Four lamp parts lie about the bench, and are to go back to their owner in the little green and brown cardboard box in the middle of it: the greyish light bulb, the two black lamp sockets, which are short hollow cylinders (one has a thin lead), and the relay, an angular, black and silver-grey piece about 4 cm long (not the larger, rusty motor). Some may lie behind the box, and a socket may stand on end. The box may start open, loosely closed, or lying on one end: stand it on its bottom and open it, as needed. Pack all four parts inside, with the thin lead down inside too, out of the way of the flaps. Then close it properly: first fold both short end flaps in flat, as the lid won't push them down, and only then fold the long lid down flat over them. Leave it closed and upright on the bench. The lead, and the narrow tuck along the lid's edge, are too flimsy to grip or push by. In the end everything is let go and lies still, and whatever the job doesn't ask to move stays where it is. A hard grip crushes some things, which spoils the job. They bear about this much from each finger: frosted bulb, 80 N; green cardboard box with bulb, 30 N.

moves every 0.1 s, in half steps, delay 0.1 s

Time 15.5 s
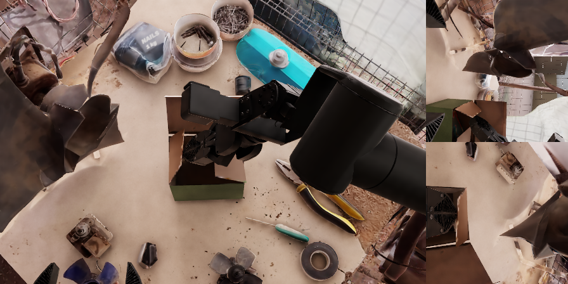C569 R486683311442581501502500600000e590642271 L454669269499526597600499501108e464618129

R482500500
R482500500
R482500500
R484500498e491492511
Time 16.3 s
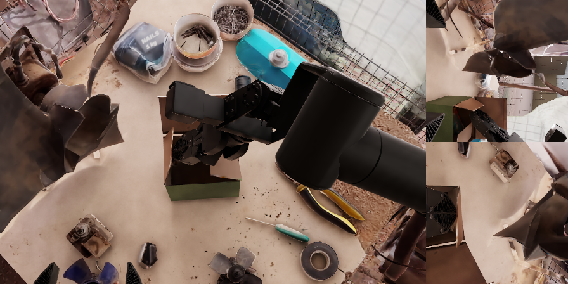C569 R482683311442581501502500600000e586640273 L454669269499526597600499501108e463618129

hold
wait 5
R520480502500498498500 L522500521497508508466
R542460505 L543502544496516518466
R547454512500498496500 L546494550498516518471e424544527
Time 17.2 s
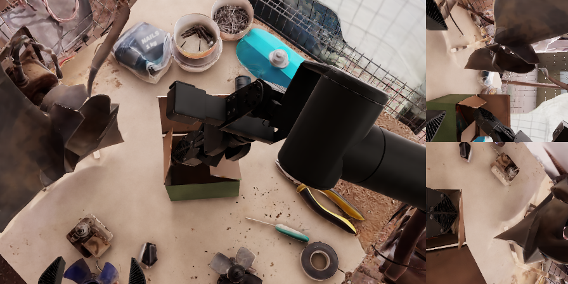C569 R485679311442582500501500600000e589638274 L458671272503528596600506495088e459622131

R555462515501496492500 L546492548496518518464e413546534
R562468520503494488500 L556492549496524520475
R552480519503496490500 L540490539498516516483
R552478517501496490500 L536490537498516516478
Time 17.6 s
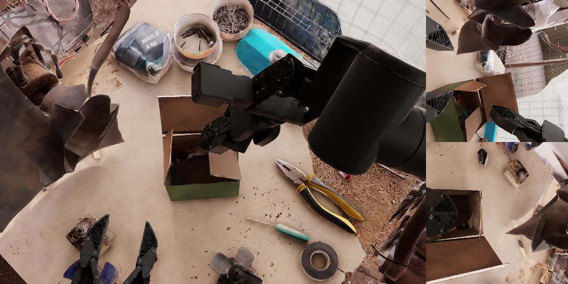C569 R495673314448585499497500600000e596630278 L466670281511533594597518483054e447632138

R563476514500494486500 L541492539496520520483
R552478519503496488500 L534488534498516516488
R550478516503496490500 L536486535498516516482
R561476514499494488500e543436511 L540494537496520520485
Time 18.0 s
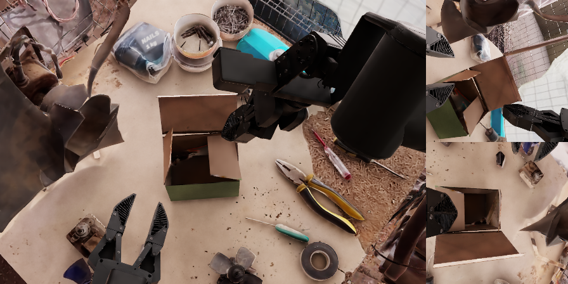C569 R506669315455589496493501600000e602622281 L473671287517540590591530470034e440641149

R552478517501496490500e535442508 L534486534498518516490
R528486520505500495500 L534490536498518518486
R509500505 L541496543495524524488
L542500552495526526486
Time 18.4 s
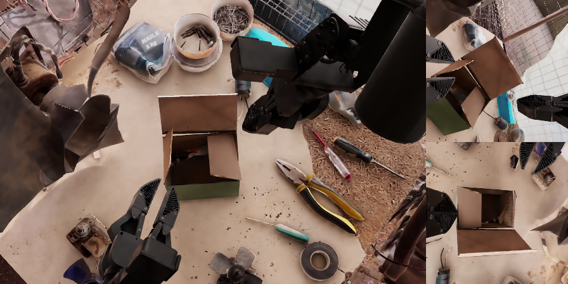C569 R512666317459591497491500600000e606615282 L479671294523546586582539458019e433649164

L536504555497526528491
L530514554497526528489
L523520555495526528493
L516528550495524528500
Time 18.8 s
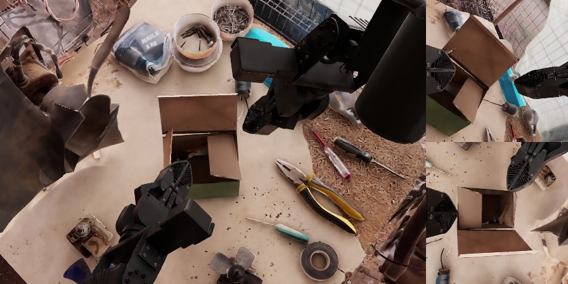C569 R513666317459591496491500600000e606615282 L487675304529556577561551439000e423653192

L507526545497520524500
L504526535496516518500e489490553
Re504488502 L501512522499508510500e499498524
Re504486502 L502512516499506508500
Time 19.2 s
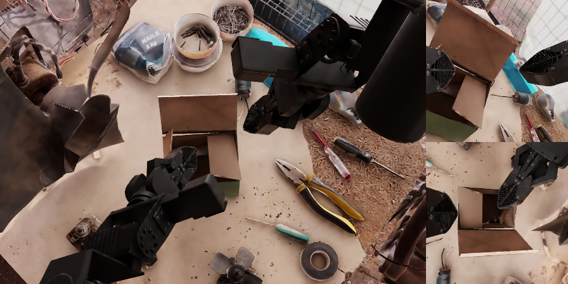C569 R513666317459591496491500600000e607614282 L488679311530562573548556432000e419651205

R501496504 L504516515499508508500
L502514516499508508500
L501512512497506508500
L501508512499504508500
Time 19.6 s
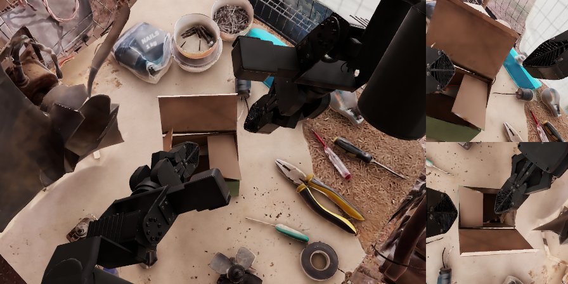C569 R513666318459591496491500600000e607613282 L489682314531564570541558429000e418651209

L501508512499504506500
L501510510497506506500
L503510510499506506500
L501506508
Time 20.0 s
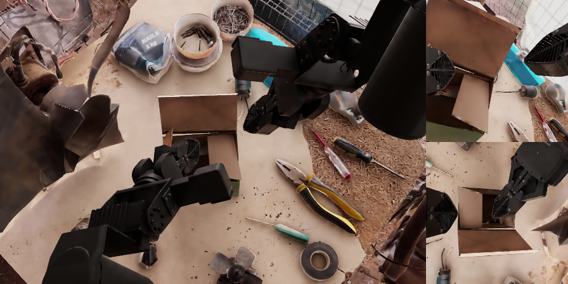C569 R513666317459591496491500600000e607613282 L489684316530567568536558427000e418650213

L500504504
Re502490502
Re502490502
R501500504
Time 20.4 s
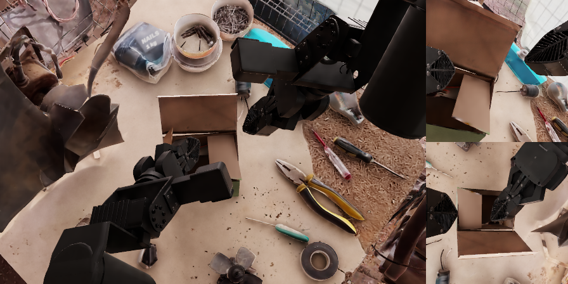C569 R513666317459591496491500600000e607612282 L489685317530567568535559427000e418649214

hold
hold
hold
hold
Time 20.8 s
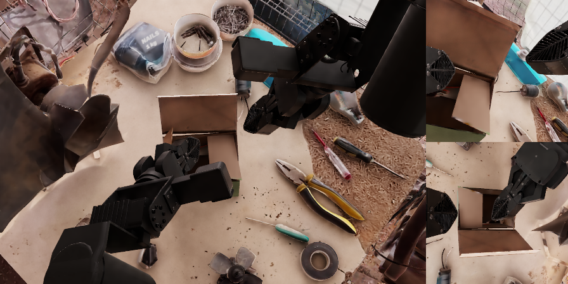C569 R513666317459591496491500600000e607612282 L489685317530567568535559427000e418649214

hold
hold
L513526496498502500500
L523554491
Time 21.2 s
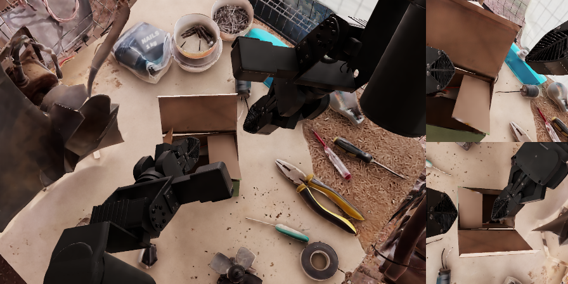C569 R513666317459591496491500600000e607612282 L490686317530566568534560427000e418650213

L520550488496504500500
L521536491
L522528499
L523500497
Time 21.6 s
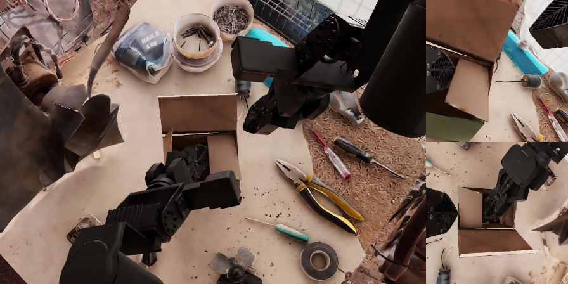C569 R513666317459591496491500600000e607612282 L494694316531567567533559426000e420651213

L512468499
L515450506
L522452505
L530458504
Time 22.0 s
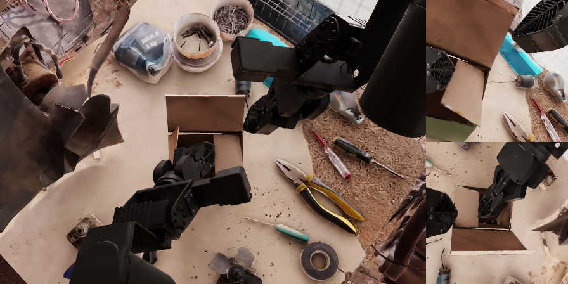C569 R513666317459591496491500600000e607612282 L497688316531568567533558426000e423652217

L534462504
L530474502
L520484500
L514492500
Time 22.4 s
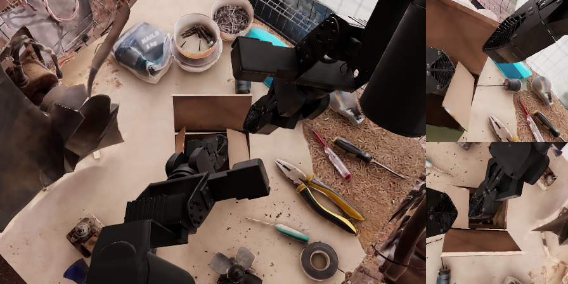C569 R513666317459591496491500600000e607612282 L502682317531568567533558426000e426652223

L514492500e520510504
L516492500e522512503
L516498498
L508500499
